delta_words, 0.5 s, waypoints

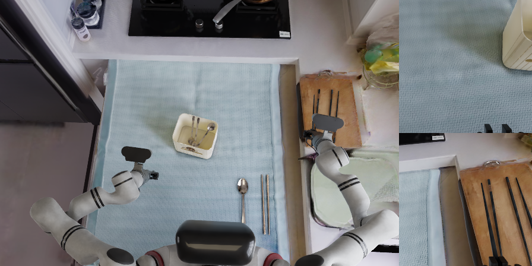R 421 1220 458, 12 81 57, 98 -1 -19, 6. L -210 1260 309, 6 94 34, 99 0 -17, 17. Camera 1385, -1 94 35, 100 1 0

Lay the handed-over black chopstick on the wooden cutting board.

R right 62 down 34 away 44 cw 1 close 6 L near 1 tipaway 0 close 1
